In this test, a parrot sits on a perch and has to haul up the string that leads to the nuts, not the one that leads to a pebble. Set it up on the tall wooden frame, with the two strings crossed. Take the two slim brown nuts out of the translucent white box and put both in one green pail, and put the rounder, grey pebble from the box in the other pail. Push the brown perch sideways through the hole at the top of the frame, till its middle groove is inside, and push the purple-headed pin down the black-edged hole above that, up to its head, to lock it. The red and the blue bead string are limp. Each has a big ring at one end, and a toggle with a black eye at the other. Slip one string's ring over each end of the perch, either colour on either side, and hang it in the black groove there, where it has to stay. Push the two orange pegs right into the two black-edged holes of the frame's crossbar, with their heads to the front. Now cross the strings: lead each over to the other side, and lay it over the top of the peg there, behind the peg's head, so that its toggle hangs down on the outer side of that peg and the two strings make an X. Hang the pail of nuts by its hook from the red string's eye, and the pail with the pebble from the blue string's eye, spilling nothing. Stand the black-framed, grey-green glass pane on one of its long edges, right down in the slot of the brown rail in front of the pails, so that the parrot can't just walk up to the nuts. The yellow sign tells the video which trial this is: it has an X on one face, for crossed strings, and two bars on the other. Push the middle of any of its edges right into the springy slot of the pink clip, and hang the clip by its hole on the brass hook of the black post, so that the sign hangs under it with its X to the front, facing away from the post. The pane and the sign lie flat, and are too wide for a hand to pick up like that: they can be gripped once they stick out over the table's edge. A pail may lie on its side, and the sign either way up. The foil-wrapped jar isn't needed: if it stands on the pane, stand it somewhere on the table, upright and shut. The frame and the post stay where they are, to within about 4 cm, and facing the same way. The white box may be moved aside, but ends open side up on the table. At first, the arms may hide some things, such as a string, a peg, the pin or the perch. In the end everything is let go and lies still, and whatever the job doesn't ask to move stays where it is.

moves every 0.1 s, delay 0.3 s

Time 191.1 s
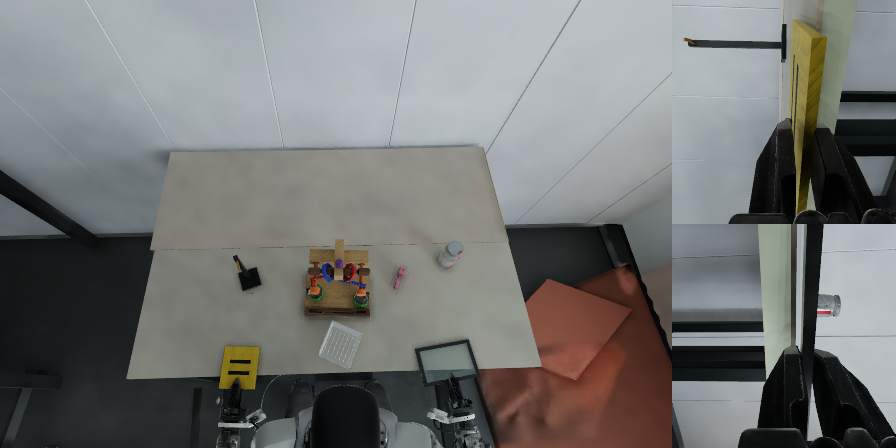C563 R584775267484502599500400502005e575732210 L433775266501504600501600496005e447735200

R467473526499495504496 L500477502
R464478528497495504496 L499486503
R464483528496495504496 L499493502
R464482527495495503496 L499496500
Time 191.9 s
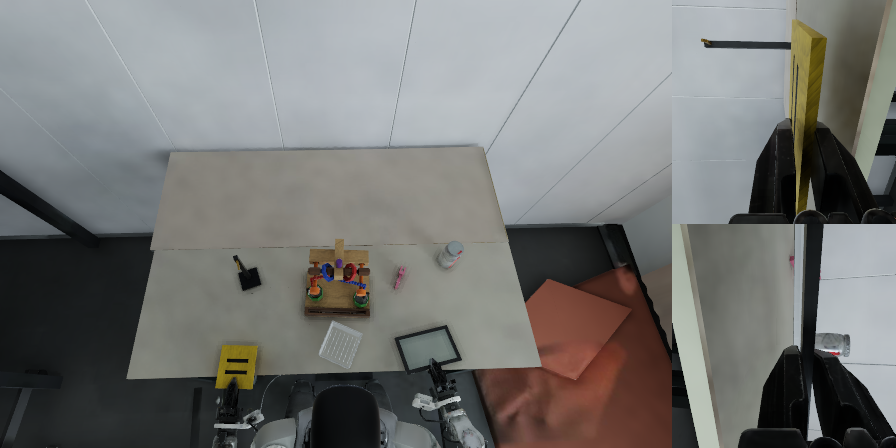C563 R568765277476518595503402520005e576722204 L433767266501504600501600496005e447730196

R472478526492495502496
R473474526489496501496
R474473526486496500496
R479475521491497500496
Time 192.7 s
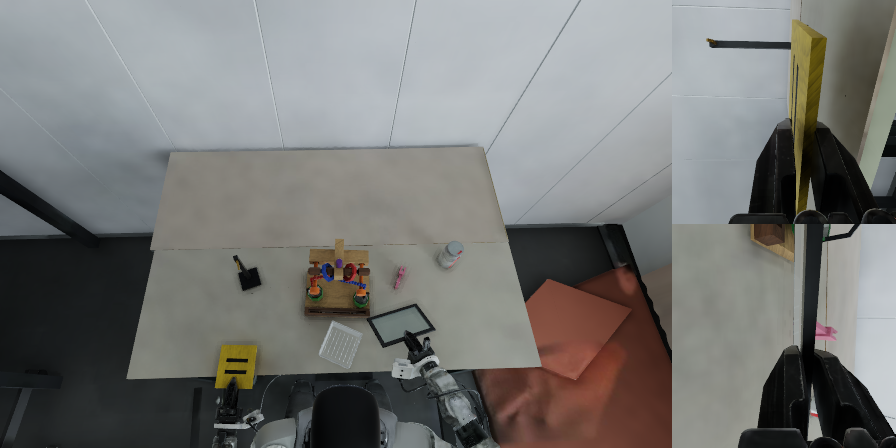C563 R551756294466548581499414551005e583719218 L433766266501502600501600498005e447729196

R486485507484502496496
R487488505486502496496
R487490504487503496496
R488491504487503495496
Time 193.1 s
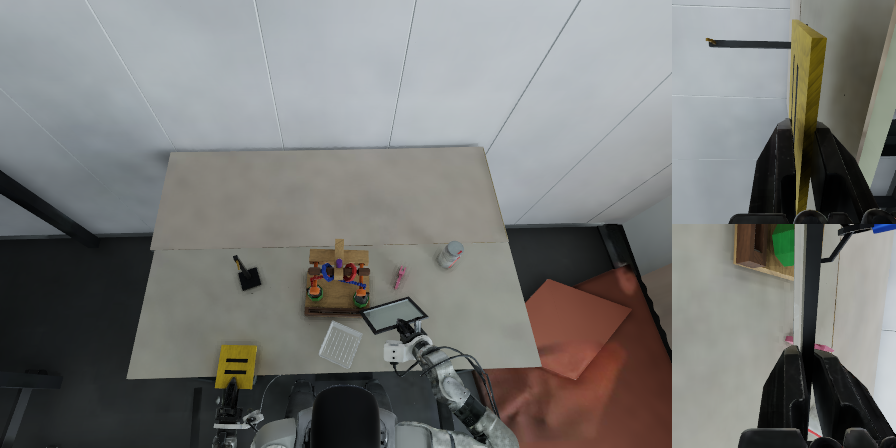C563 R544747300466564569494425566005e585716232 L433766266501503600501600497005e447729196

R486491503487504495496
R486492502487505494496
R482491503487506493496
R480490504486507492496
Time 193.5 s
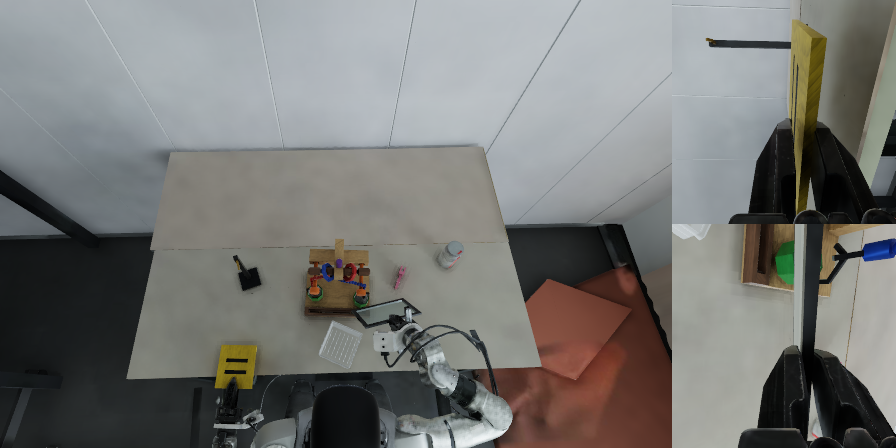C563 R539743301470577556491439578005e583713247 L433766266501503600501600497005e447729196

R473490503485509491496
R470492501485511490496
R479494502491509493496
R479495503493511494496
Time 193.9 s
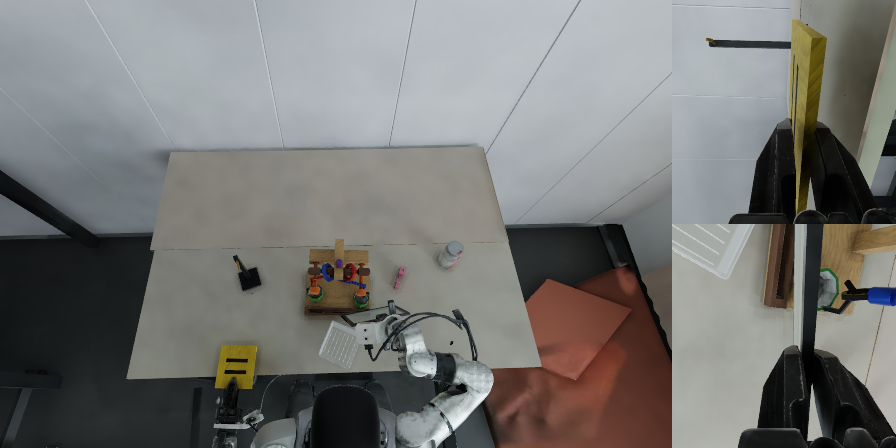C563 R530740300478589540488457589005e574709263 L433766266501503600501600497005e447730196

R472492503493510495496e457474516
R467489503494507496496e457471513
R471493501493509496496
R466495499493509496496
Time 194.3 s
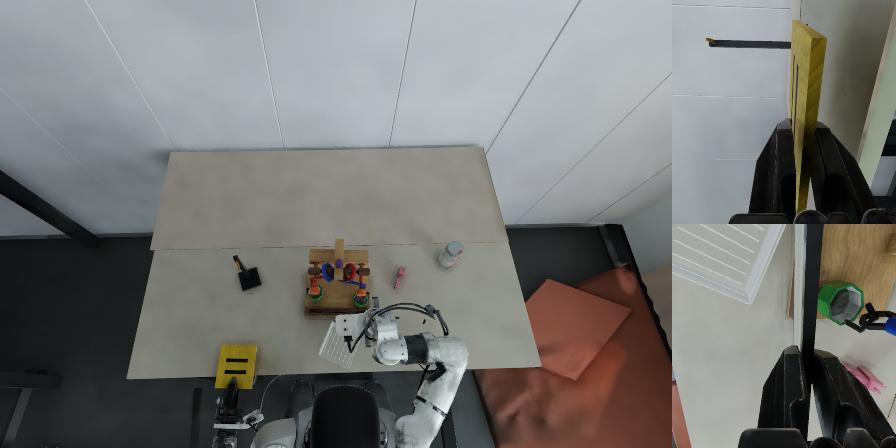C563 R521739298490596525493474596005e560701275 L433766266501503600501600497005e447730196

R463493499494508497496
R474499508497507498496
R484503518500505499496
R491506523503502500496
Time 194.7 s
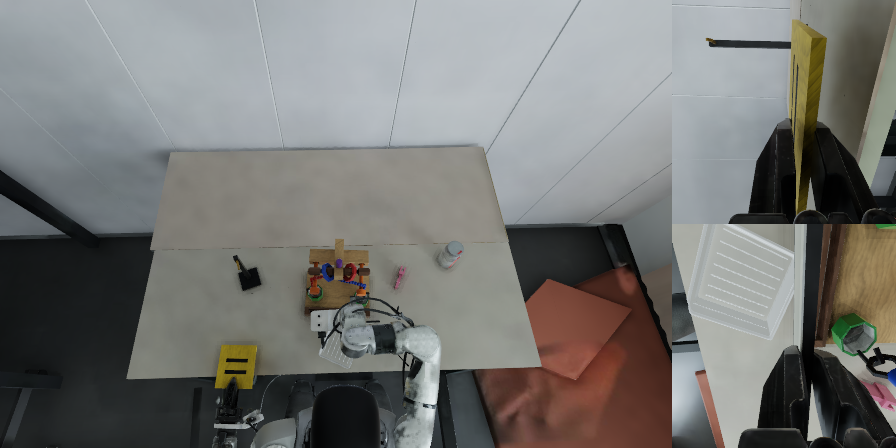C563 R509739296499599513498487599005e544694279 L433766266501503600501600497005e447730196

R494505525506500501496
R497502522507500501496
R496499518507499501496e496495498
R496500517507498501496e496494498
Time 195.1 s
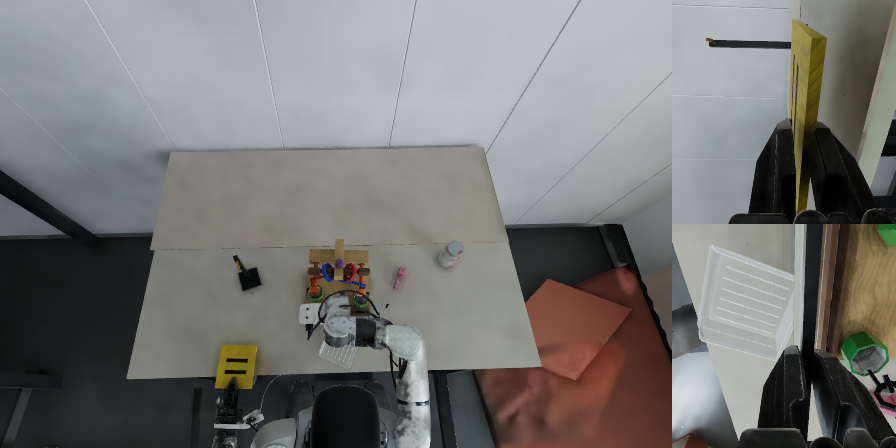C563 R504743298502600505504495600005e536694279 L433766266501503600501600497005e447730196

R496502513505499500496
R497501509503499500496
R496502506
R496502506
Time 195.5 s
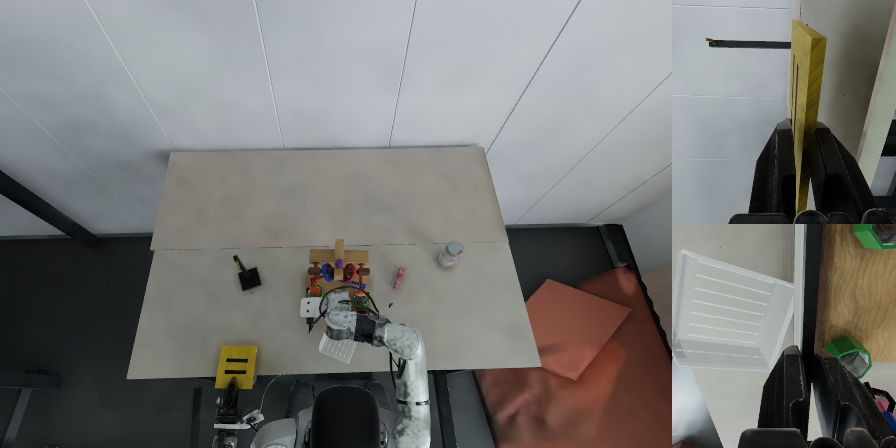C563 R504745303501600509505490599005e536694279 L433766266501503600501600497005e447730196

R495500510505499501496
R496495512507499501496
R496493511507499501496
R495490510507499501496
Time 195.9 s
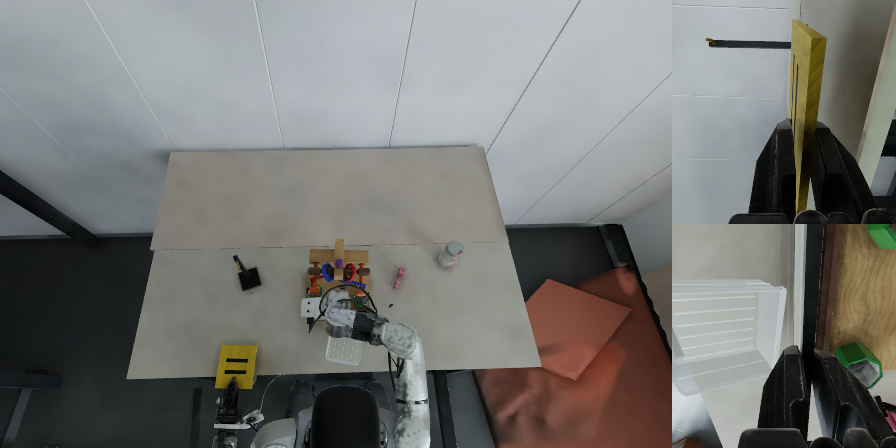C563 R504749303501600505504495600005e535696280 L433766266501503600501600497005e447730196

R495490510507499501496
R495490510507499501496
R495490510507499501496
R496491508505499501496
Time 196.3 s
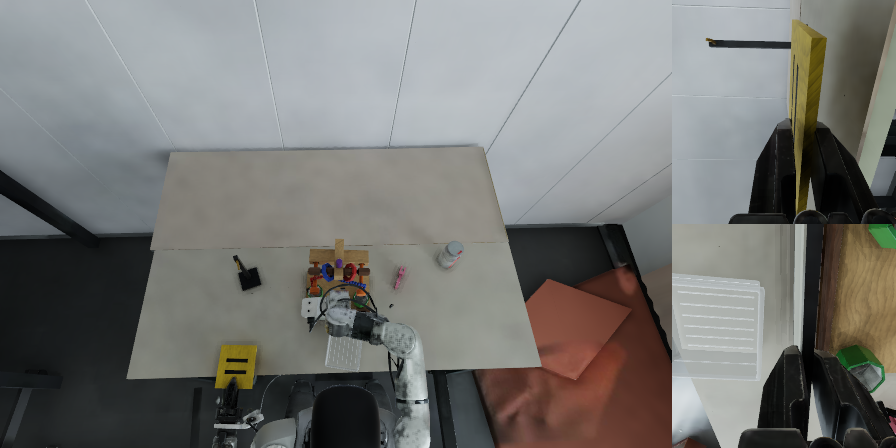C563 R504750303501600505505495600005e535697280 L433766266501503600501600497005e447730196

R497494505503499501496
R498497502
hold
hold
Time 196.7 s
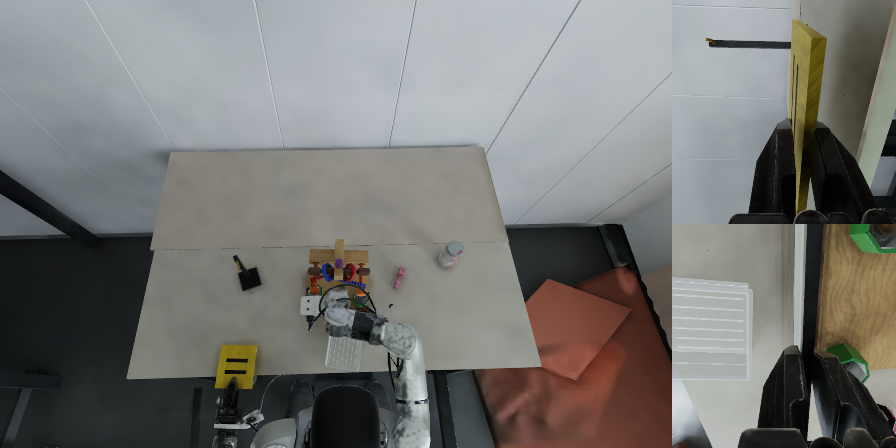C563 R504748305501599510504490599005e535696280 L433766266501503600501600497005e447730196

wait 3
R501500503501500499496
R501500506
R502500508502501499496
R503501505
R502501502
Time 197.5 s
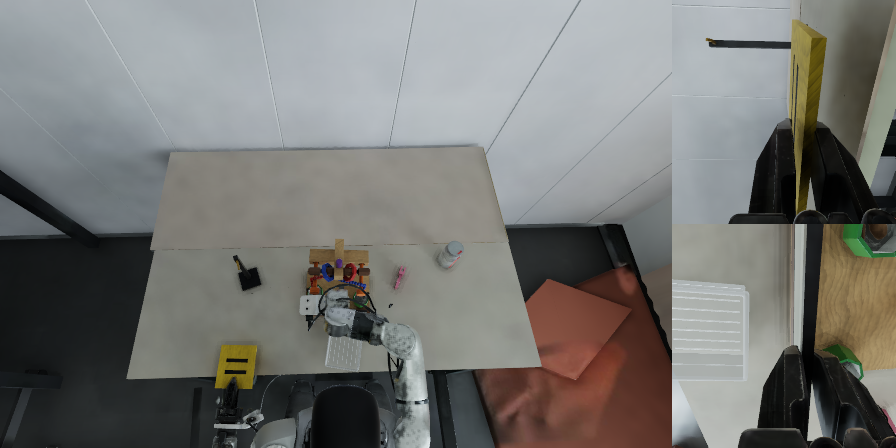C563 R503747306500599511503489599005e535696280 L433766266501503600501600497005e447730196

R502501501
R502501501
R502501501
R502501501
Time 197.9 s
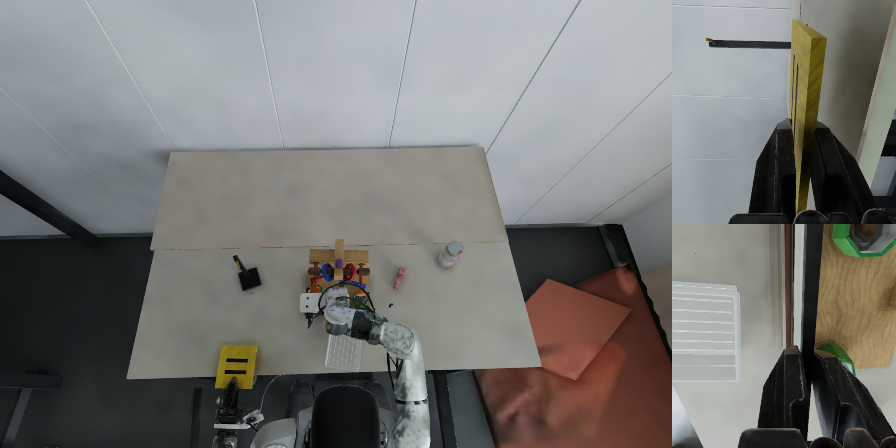C563 R503747308501599513504487599005e534696280 L433766266501503600501600497005e447730196

hold
hold
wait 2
R500503500
R499506500
